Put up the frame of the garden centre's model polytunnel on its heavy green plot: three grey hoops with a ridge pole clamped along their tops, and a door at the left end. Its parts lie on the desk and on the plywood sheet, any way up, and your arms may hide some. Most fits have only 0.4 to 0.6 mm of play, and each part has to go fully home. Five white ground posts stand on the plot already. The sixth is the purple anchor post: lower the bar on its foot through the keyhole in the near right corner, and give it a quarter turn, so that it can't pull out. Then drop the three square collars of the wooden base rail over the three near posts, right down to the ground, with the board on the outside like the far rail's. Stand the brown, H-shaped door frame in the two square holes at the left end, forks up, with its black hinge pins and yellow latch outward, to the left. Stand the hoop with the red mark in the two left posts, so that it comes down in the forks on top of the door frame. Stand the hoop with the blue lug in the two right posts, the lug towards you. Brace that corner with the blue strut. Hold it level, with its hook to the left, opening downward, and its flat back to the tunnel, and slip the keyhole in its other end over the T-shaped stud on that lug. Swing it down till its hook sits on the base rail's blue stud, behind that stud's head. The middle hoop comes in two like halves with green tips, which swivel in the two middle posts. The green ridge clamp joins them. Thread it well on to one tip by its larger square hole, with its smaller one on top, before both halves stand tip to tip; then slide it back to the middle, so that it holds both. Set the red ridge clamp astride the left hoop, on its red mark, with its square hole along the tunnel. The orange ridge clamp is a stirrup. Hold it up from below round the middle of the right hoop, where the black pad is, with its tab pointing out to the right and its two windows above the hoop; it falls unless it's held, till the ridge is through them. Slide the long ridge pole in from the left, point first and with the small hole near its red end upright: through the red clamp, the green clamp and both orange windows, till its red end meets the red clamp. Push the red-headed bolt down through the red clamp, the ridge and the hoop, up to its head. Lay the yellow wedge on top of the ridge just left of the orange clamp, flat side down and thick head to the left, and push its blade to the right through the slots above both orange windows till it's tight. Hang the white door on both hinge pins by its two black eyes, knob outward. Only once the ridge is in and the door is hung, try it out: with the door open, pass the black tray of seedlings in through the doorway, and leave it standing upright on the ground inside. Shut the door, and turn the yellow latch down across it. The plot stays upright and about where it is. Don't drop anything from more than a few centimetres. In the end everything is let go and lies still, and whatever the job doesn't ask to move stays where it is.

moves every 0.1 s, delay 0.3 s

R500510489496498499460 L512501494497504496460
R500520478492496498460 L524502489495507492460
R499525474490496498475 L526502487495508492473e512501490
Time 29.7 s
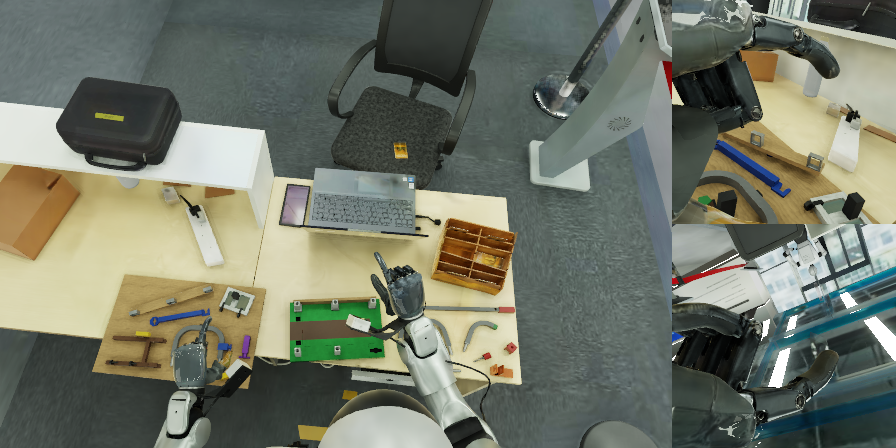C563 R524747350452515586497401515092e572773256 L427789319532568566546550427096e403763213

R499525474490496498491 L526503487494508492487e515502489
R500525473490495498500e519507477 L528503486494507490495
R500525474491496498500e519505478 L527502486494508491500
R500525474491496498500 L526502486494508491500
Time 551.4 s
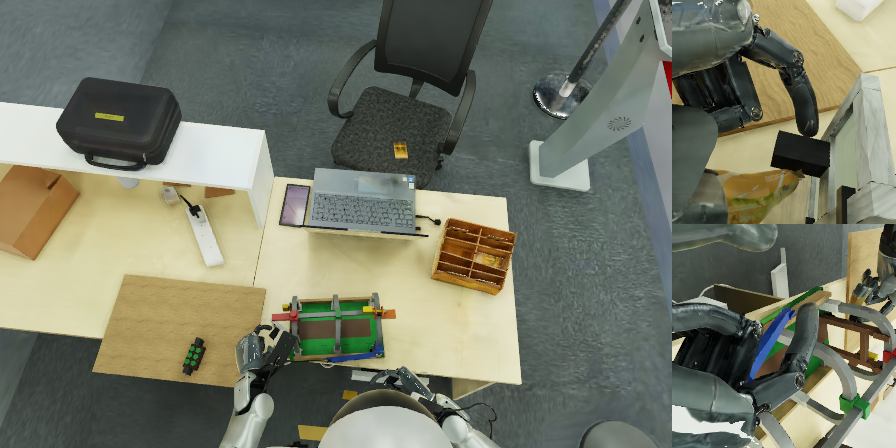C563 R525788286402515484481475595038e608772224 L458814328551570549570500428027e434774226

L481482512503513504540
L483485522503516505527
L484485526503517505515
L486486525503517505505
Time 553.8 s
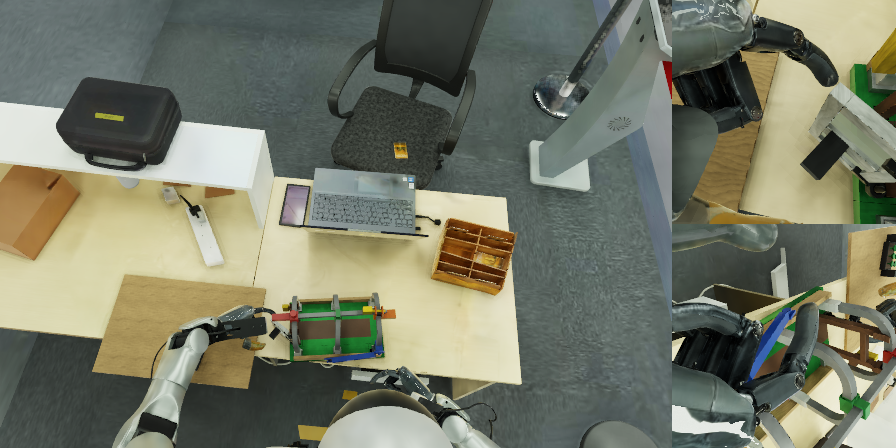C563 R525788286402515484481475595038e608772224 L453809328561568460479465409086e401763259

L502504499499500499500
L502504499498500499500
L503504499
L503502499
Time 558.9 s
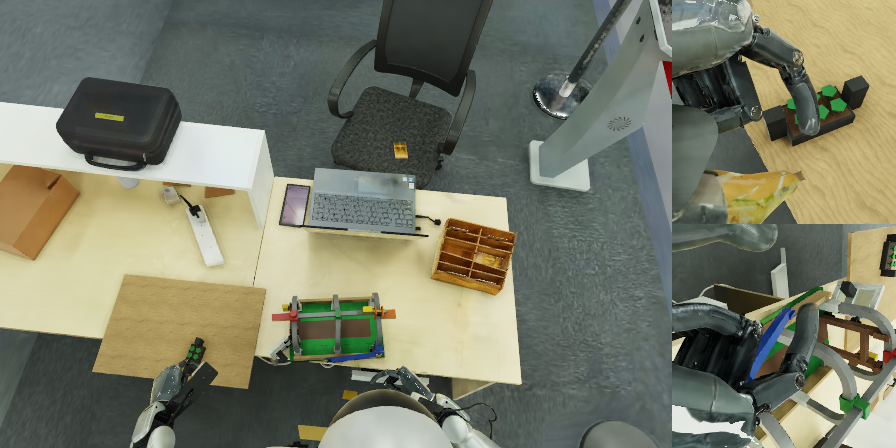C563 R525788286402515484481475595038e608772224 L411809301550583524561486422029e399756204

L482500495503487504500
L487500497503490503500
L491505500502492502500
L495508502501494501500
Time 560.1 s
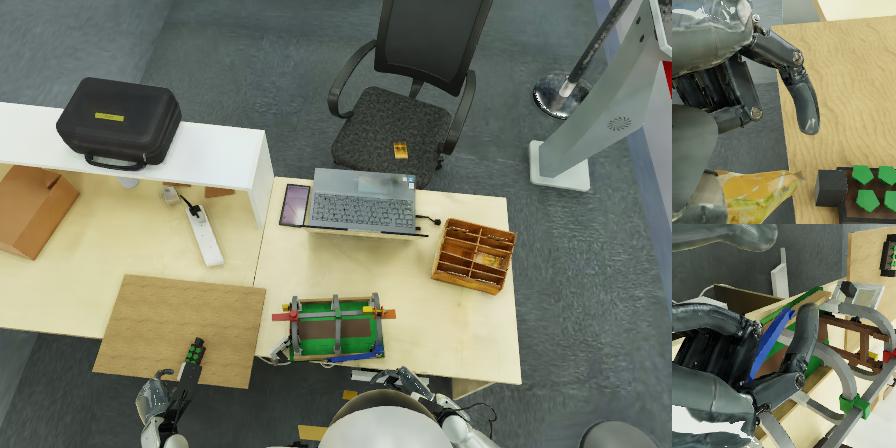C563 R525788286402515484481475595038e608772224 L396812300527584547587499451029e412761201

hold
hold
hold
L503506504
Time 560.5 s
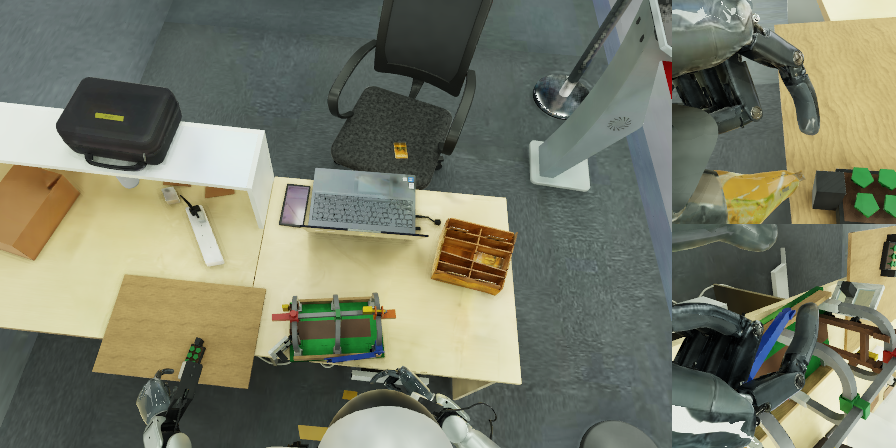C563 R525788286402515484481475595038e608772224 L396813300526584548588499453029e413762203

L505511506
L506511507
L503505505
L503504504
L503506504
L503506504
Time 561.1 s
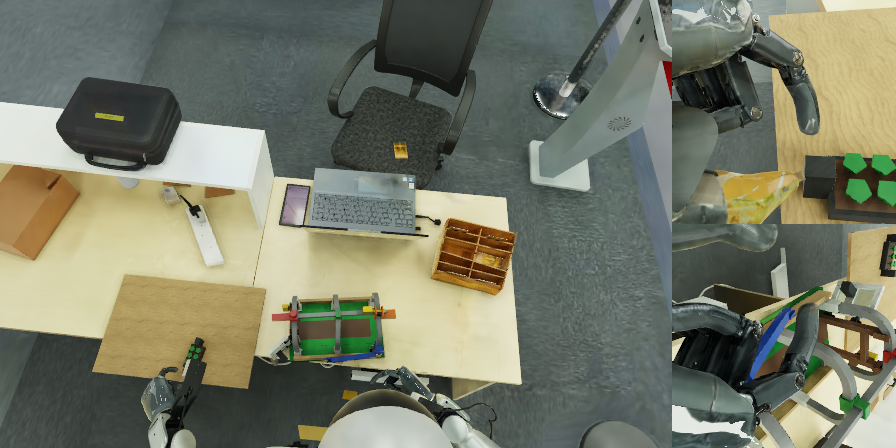C563 R525788286402515484481475595038e608772224 L397817302526584548588499453029e414764205

L502504504
L502504503
L503504503
L503505503
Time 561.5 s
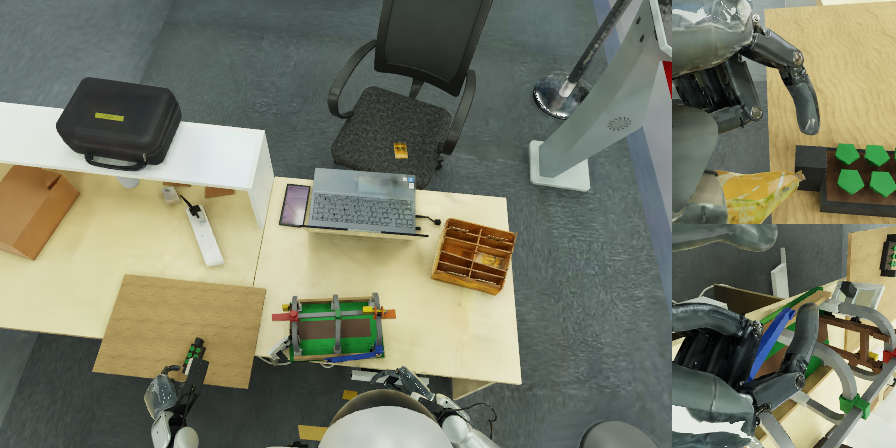C563 R525788286402515484481475595038e608772224 L398819304526584548588499453029e415765207

L502503503
L501501502
Le506502500
Le506501500
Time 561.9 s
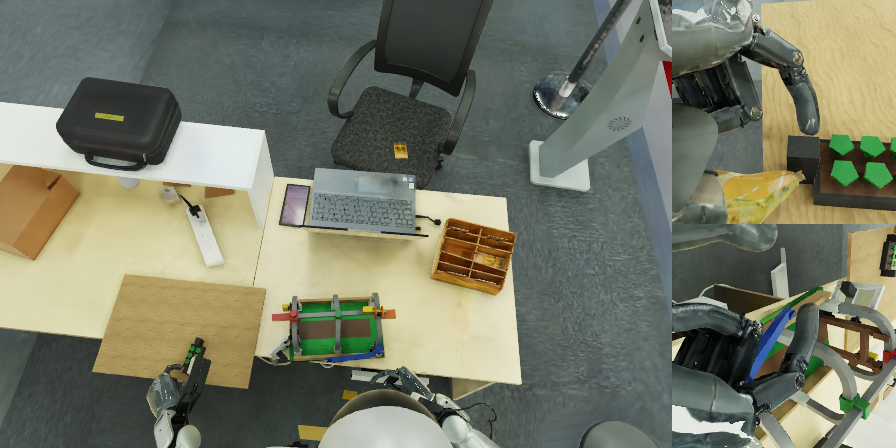C563 R525788286402515484481475595038e608772224 L399821304526584548588499453029e416766208

hold
L500500500500501500472
L500500500500501500472
L500500500500500500491
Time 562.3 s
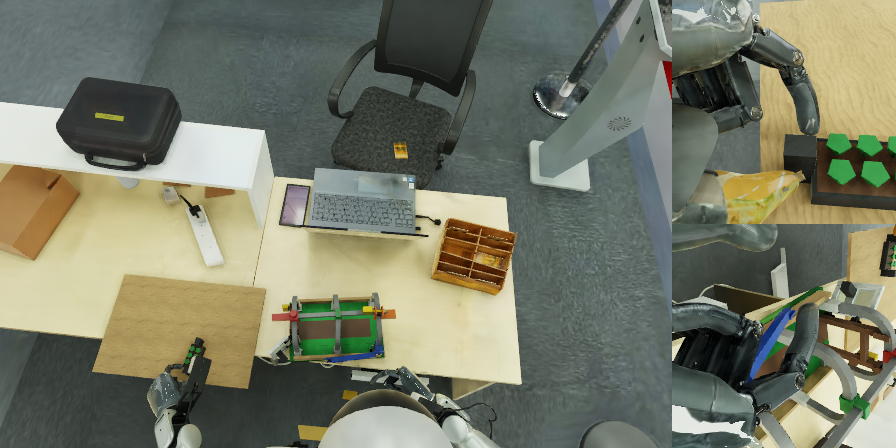C563 R525788286402515484481475595038e608772224 L399821305526584548588500453029e417766208

L500500500500500500491
L499500500500500500491
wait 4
L500477500
L500455499
L500469498
L500492497
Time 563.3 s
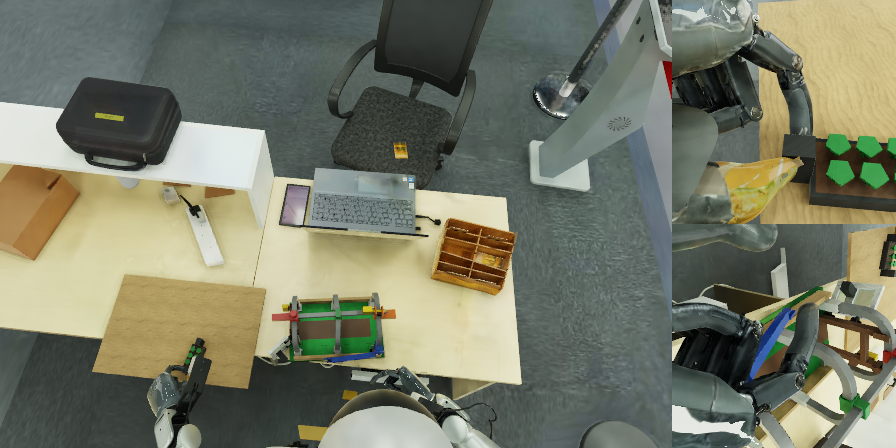C563 R525788286402515484481475595038e608772224 L399819305526584548588499453013e417766208

L500501498
hold
hold
L510500505500508500491
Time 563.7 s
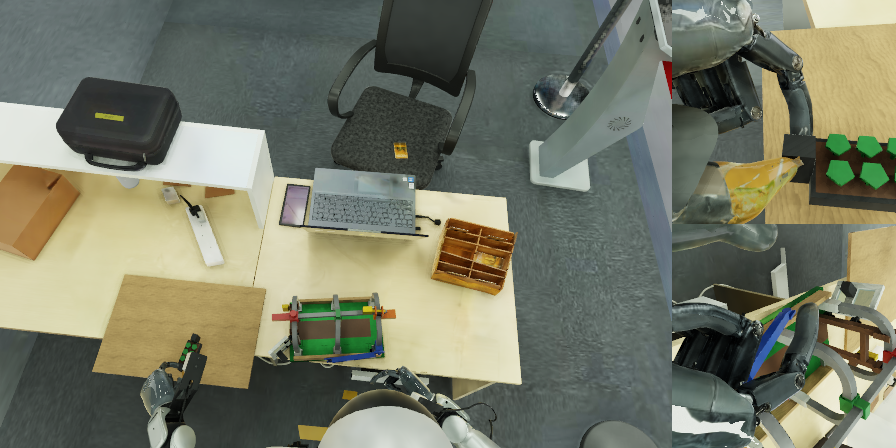C563 R525788286402515484481475595038e608772224 L399810305526584548588500453013e415764204

L520500512500517500491
L523498516500520500491
L521497517500519501491
L521497517501519501491
L522497518501519500491
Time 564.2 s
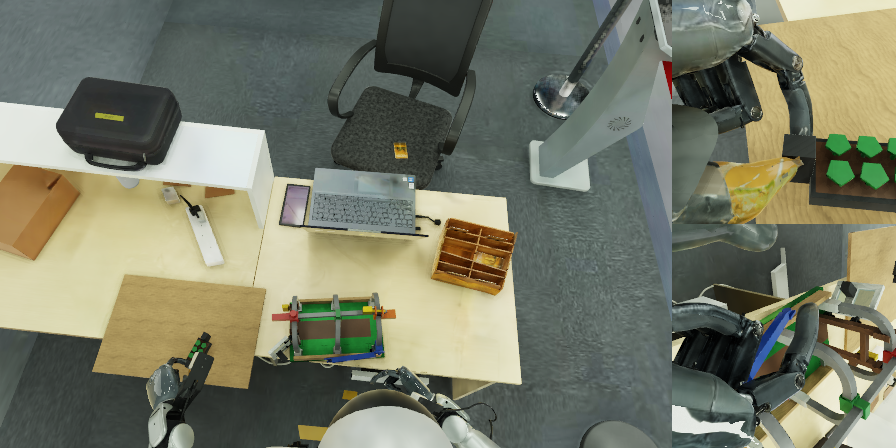C563 R525788286402515484481475595038e608772224 L405810308534584543580499440013e411763206

L522497518500519500491
L522497518501520501491
L521496518501520501491
L521496519501519500491
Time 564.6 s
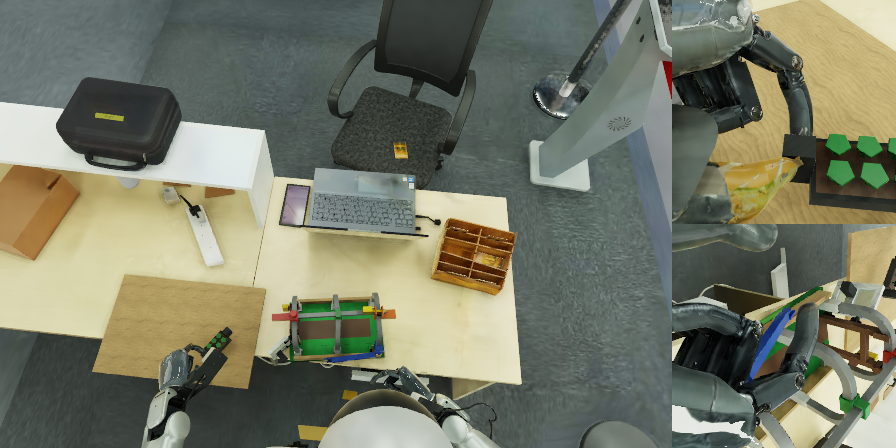C563 R525788286402515484481475595038e608772224 L415810314544584532560499420013e404763213

L521496520501519500491
L521496520501519500491
L521495520501519500491
L521495520501519501491
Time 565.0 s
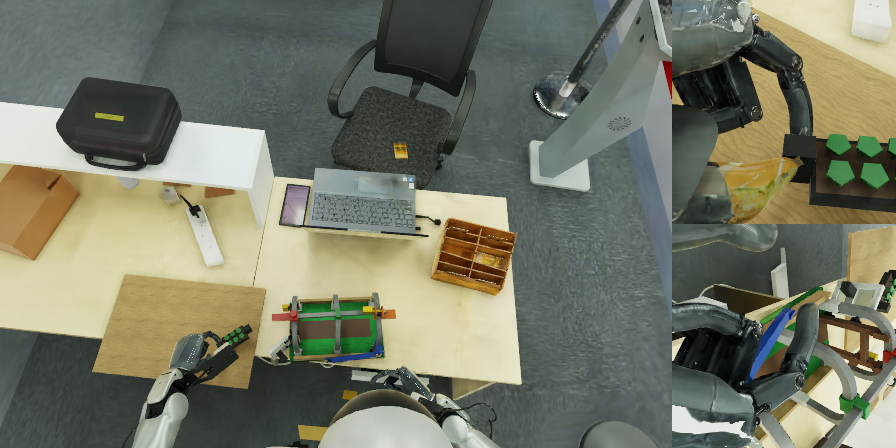C563 R525788286402515484481475595038e608772224 L424809320552584518534498406013e398763224

L521495521502519501491
L520495520502517500491
L512495515501510500491
L511497510501506500491
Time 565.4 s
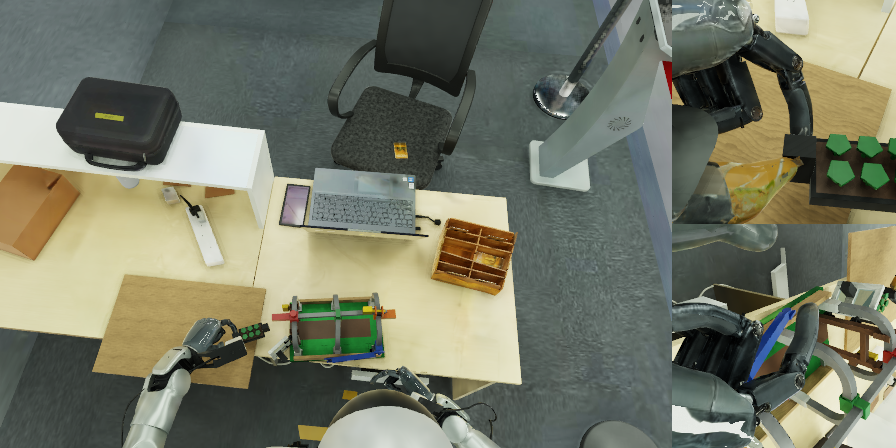C563 R525788286402515484481475595038e608772224 L434809326555583502506498400013e395763238

L513502506501505500491
L514502505501505500491
L513501504500504500491
L510500504
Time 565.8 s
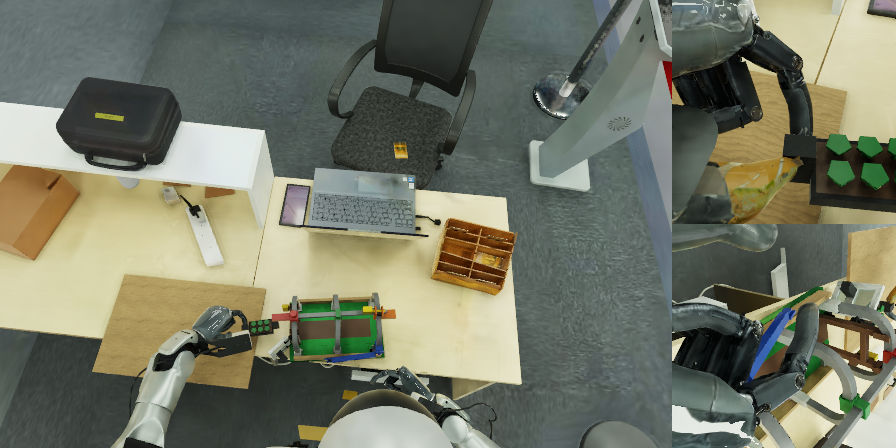C563 R525788286402515484481475595038e608772224 L439808331555583494492499400013e396763247

L508500503500502500491
L507501502500503500491
L507501502
L507501502501502500491
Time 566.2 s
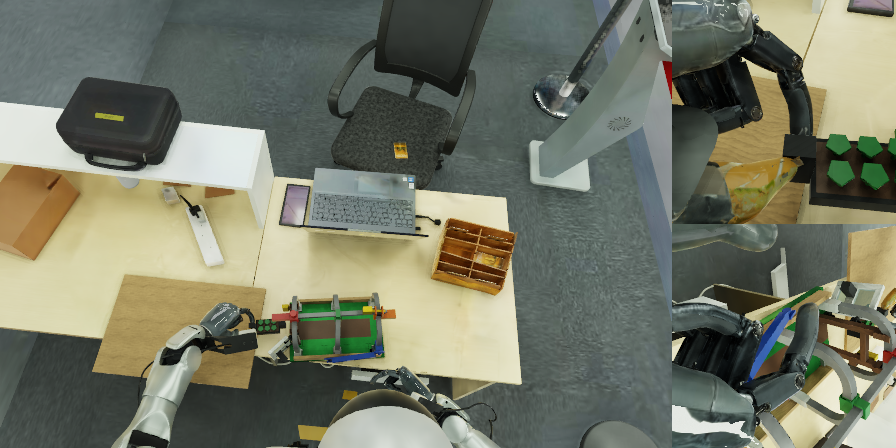C563 R525788286402515484481475595038e608772224 L444809332555583492487499401013e398763251

L507501502
L505500502
L503499501
Le497498503
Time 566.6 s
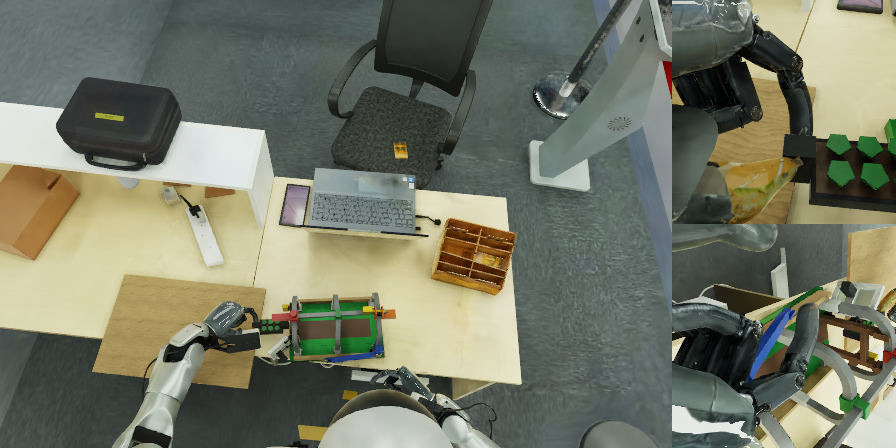C563 R525788286402515484481475595038e608772224 L446810333554583490484499401013e399764252

Le497498503
hold
hold
hold
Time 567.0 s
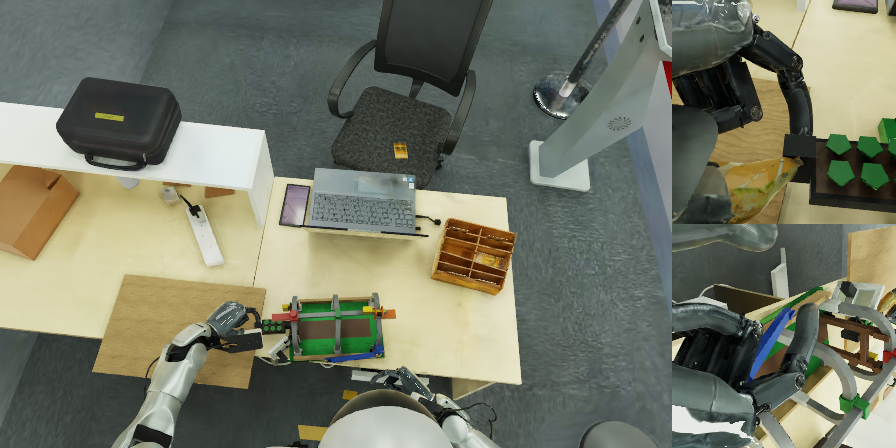C563 R525788286402515484481475595038e608772224 L447810333555583490484499401013e399763253

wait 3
L503501501
L505502501
L506502500
L506503500
L506503500
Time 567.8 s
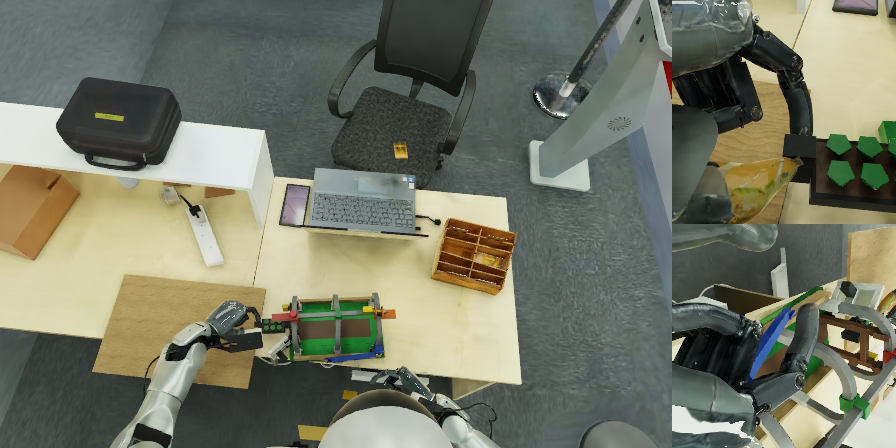C563 R525788286402515484481475595038e608772224 L447810333554583491484500401013e399763253

L506502500
L506502500
L506503500
L506503500
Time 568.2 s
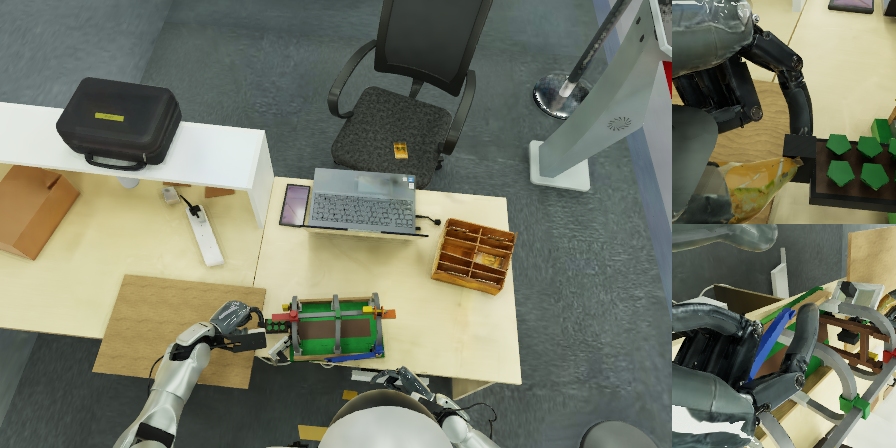C563 R525788286402515484481475595038e608772224 L449811334554583491484500401013e400764254

L506503500
L506503500499499501491
L506503500
L507502499
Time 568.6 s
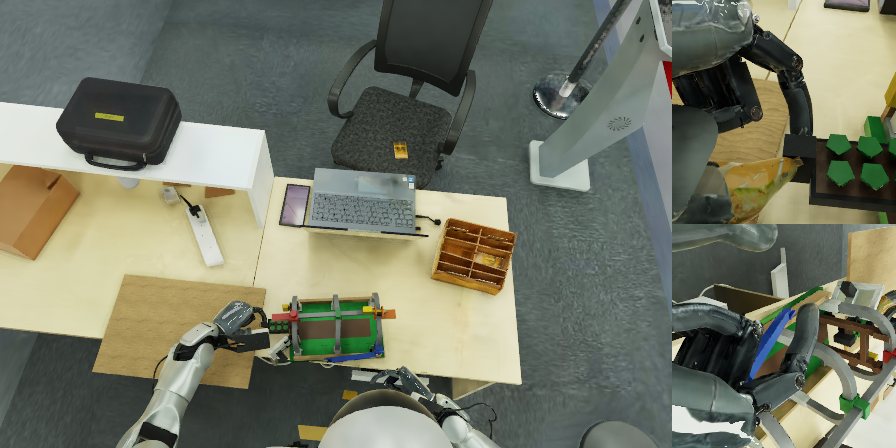C563 R525788286402515484481475595038e608772224 L451811334554583491484500401013e401765254

L506502499
L506503499
L506504499
L505504500
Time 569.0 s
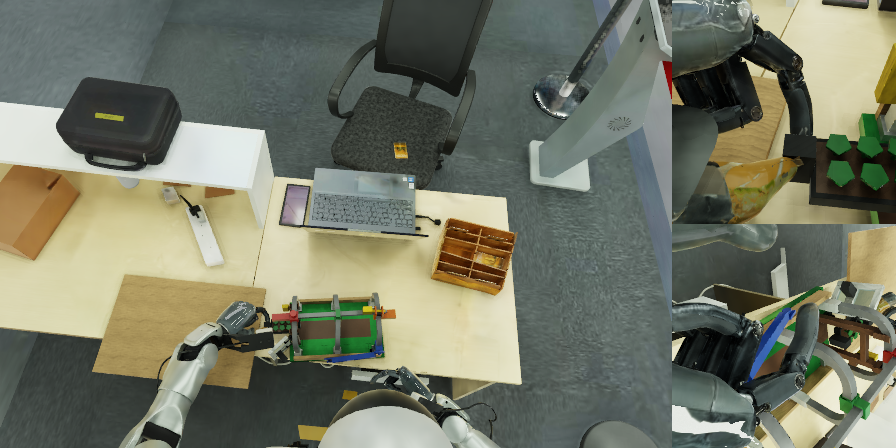C563 R525788286402515484481475595038e608772224 L453812334554584491485499401013e402765254

L505504500
L506504500
L506504499
L505504500
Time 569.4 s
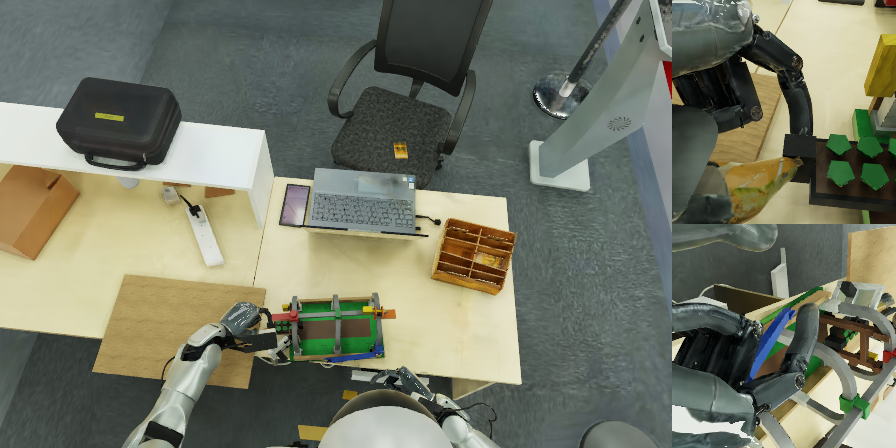C563 R525788286402515484481475595038e608772224 L455813334554584491485499401013e404766255

L505504500
L506504500
L506504500
L506504499
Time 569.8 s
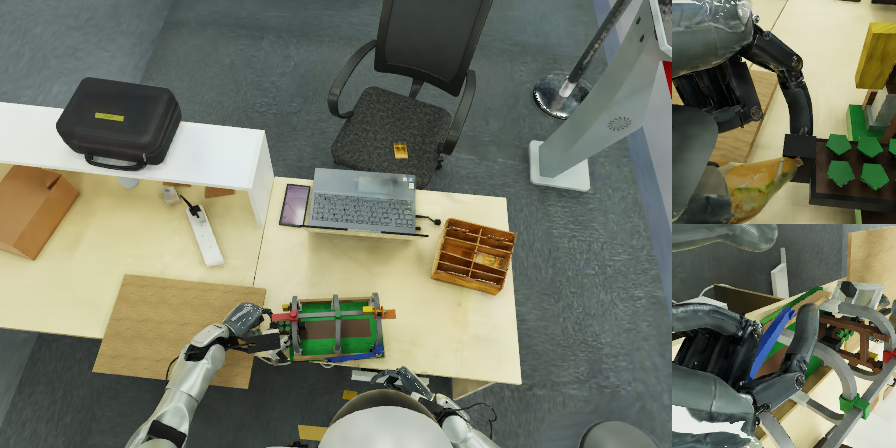C563 R525788286402515484481475595038e608772224 L457815334554584491485499401013e405766255

L505503499
L505504499
L504505500
L505505500
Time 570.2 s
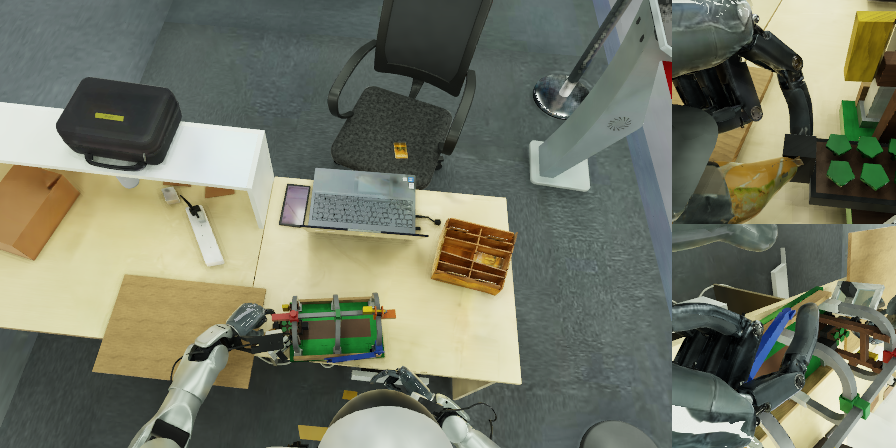C563 R525788286402515484481475595038e608772224 L459816334554584491485499401013e407767255

L503503500
L502504499
L501505499
L502505499
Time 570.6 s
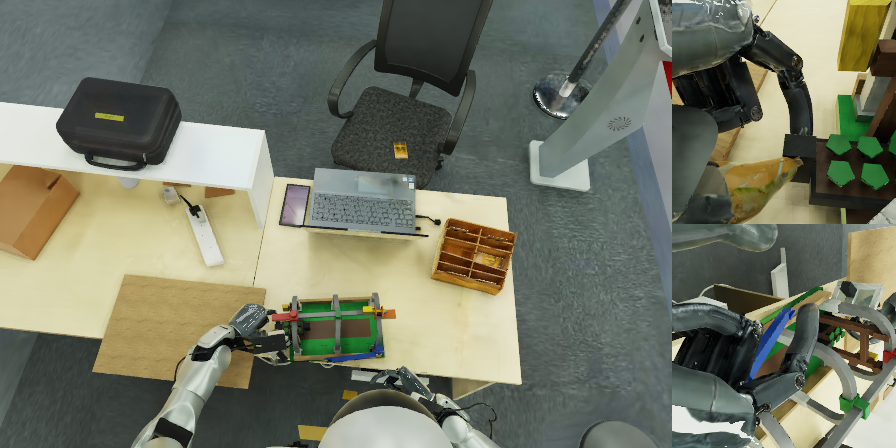C563 R525788286402515484481475595038e608772224 L460818334554584491485499401013e408767256

L502503500
L500500500
L500500500
hold
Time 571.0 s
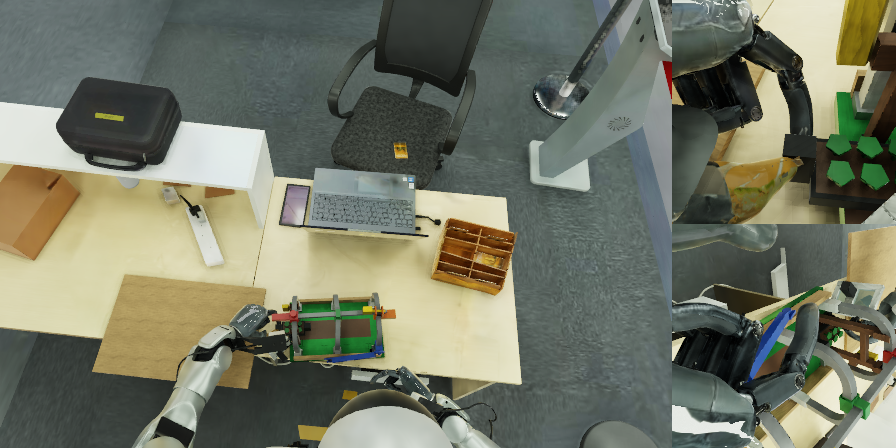C563 R525788286402515484481475595038e608772224 L461819334554584491485499401013e409767256

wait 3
L500501500500500500521
L500500500500500500521
L500500500500500500513
hold
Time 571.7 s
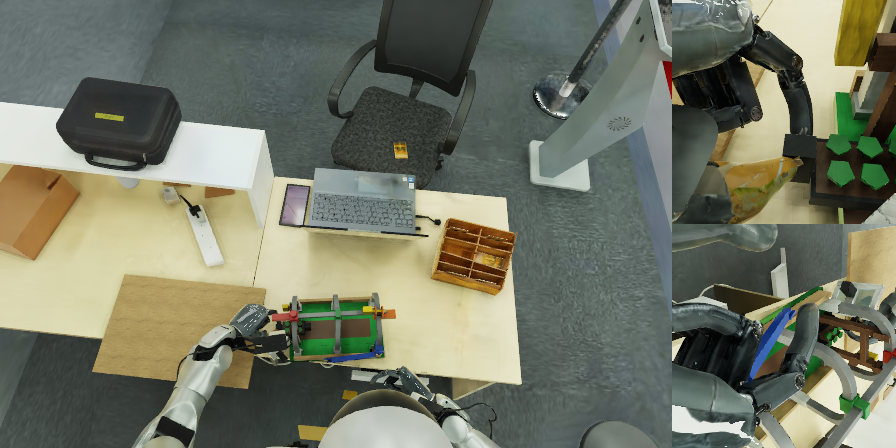C563 R525788286402515484481475595038e608772224 L461819334554584491485499401013e409767257

hold
hold
hold
hold
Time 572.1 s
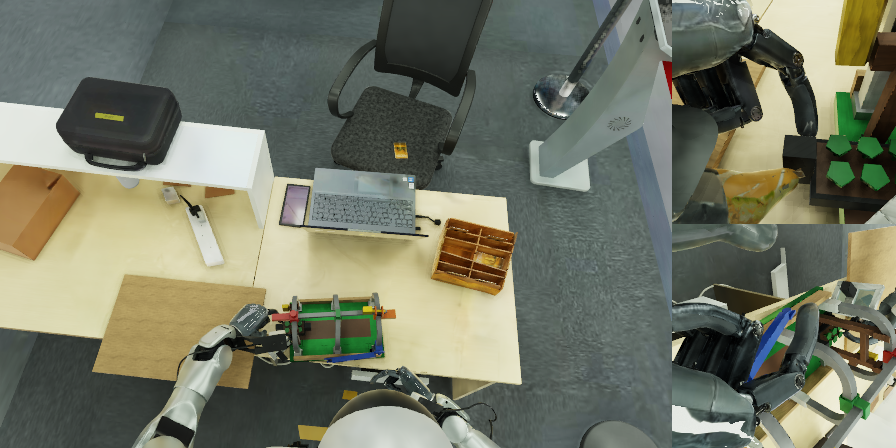C563 R525788286402515484481475595039e608772224 L461819334554584491485499401025e408767256

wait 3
L493488501
L485476502
L481471495499498498473
L482471486496496495473
L487475473492494492495
L491477466490493490500
L495485469487493490500
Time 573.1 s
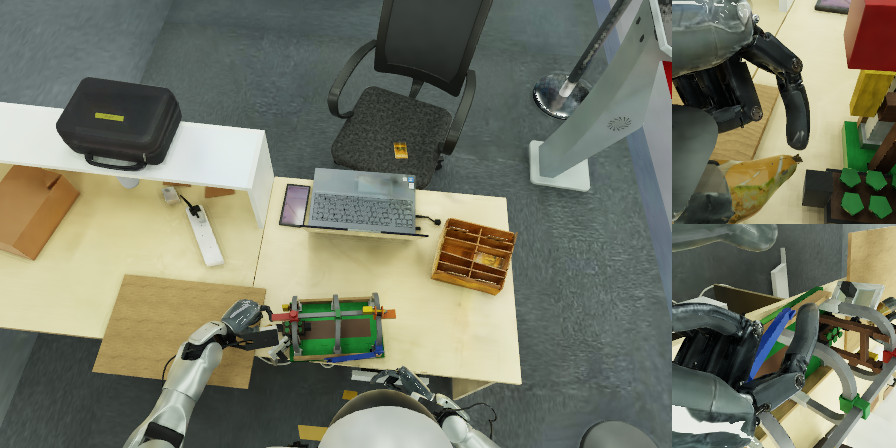C563 R525788286402515484481475595039e608772224 L456808334557582491487498401004e403766253

L495491476486492491500
L497496484486491492500
L499499487485492492500
L500502493484492493500
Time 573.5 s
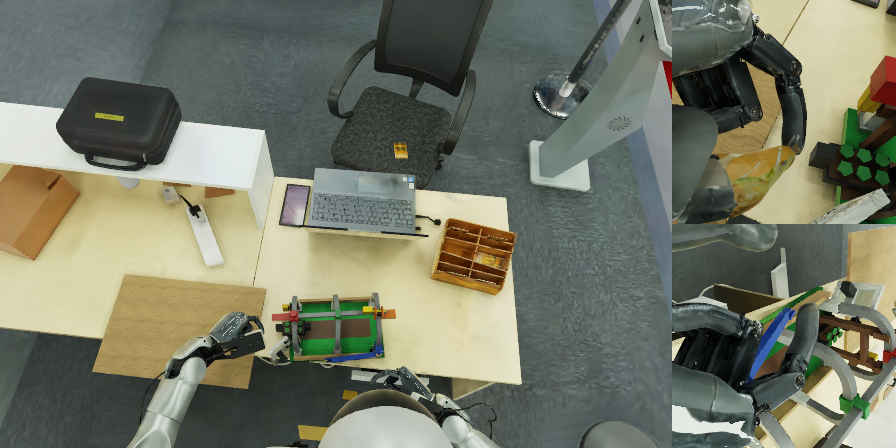C563 R525788286402515484481475595039e608772224 L453798324569571487496485401000e399765241

L500504497484491494500
L501507501485491495500
L501509503485492495500
L502511508484492496500
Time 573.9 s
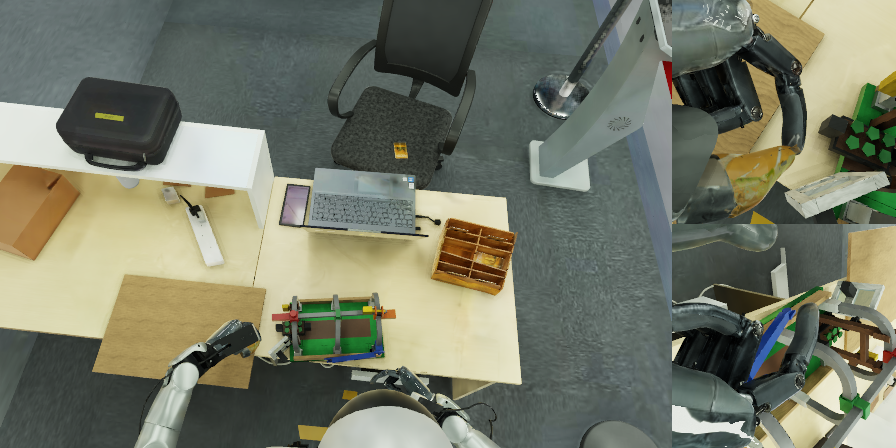C563 R525788286402515484481475595039e608772224 L452798320578560482506463407000e400766237

L502512512484492497500
L503515516484492497500
L503518518484492497500
L504517519487493498500e504499526
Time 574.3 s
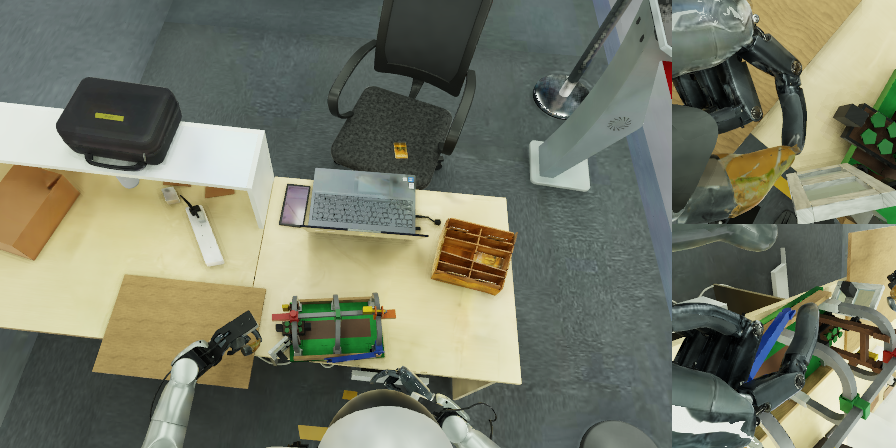C563 R525788286402515484481475595039e608772224 L452803321584550479515442420000e405768239

L504514518490494498500e493493526
L500512515491496500500
L497509511494497501500
L499506509495497501500
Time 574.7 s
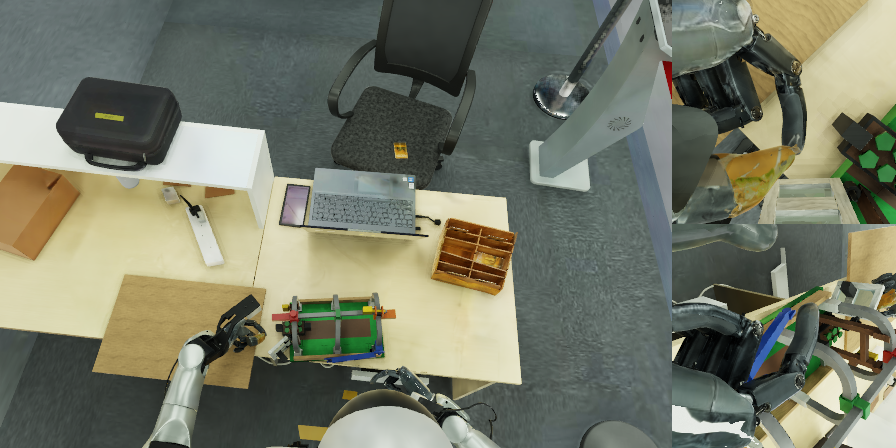C563 R525788286402515484481475595039e608772224 L453810328588542478519425437000e408769247

L504507505494498500500
L500505505495498501500
L500504505496498501500
L500504504497499501500
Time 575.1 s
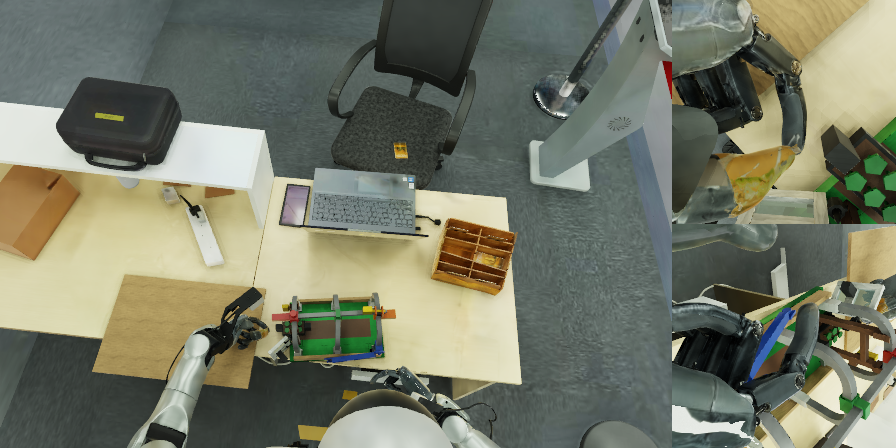C563 R525788286402515484481475595039e608772224 L455815331589539478522419446000e405766255

L501503504497499500500
L502504503496498500500e495493511
L501504503496498501500e494492511
L498501504
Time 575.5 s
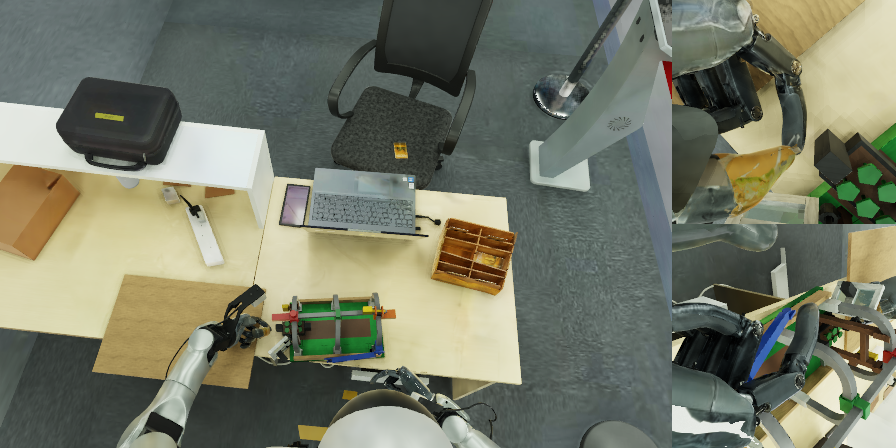C563 R525788286402515484481475595039e608772224 L456817332590538477523416451000e403764259

L498499503
hold
hold
hold
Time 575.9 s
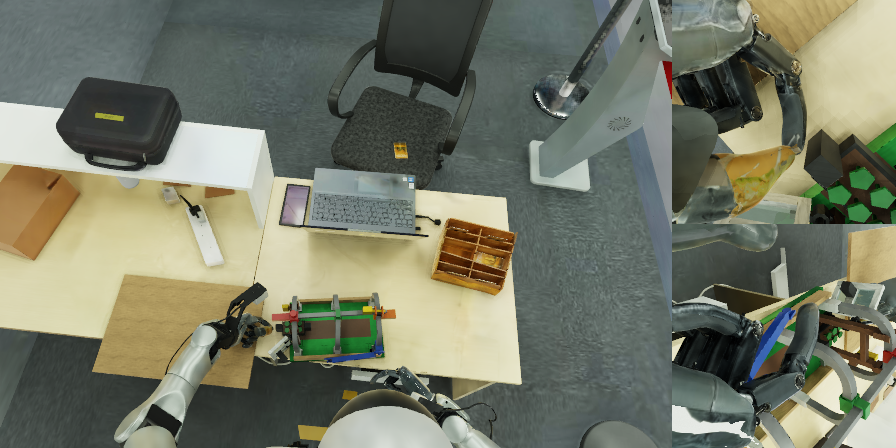C563 R525788286402515484481475595039e608772224 L457818333590537477524414455000e402762263

hold
L501500500
L504500500
L506500500
L507500500e495493508
L506500500e493491510
L501498504
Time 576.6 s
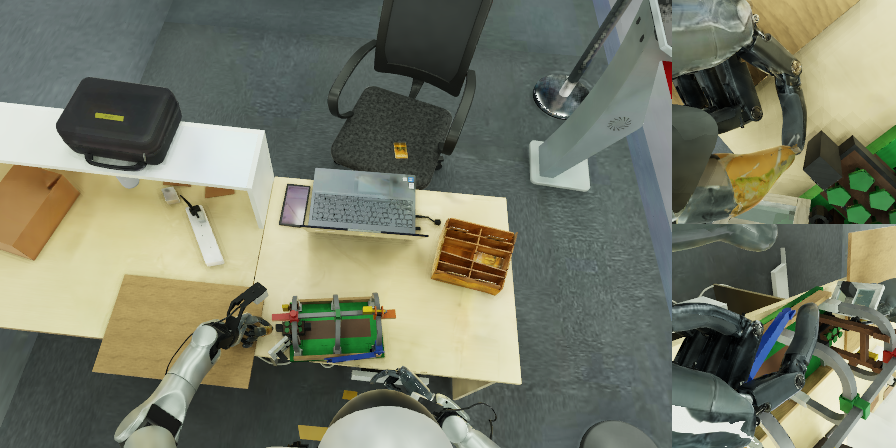C563 R525788286402515484481475595039e608772224 L457818333590537477525414455000e402762263

L504498503
L506499501
L508499500e497493509
L507500500e495491511
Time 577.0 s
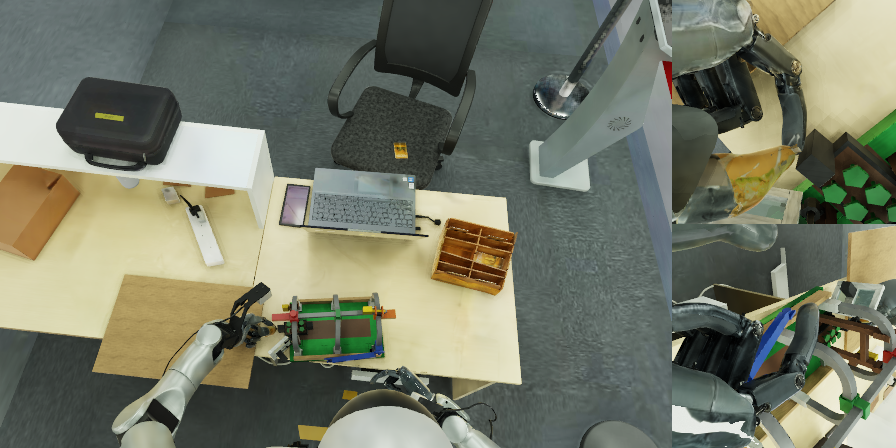C563 R525788286402515484481475595039e608772224 L459818333590538477525414455000e400760266

L502498504501500500500
L503498503500500499500
L505499501498500499500
L507499500498501498500e500494510
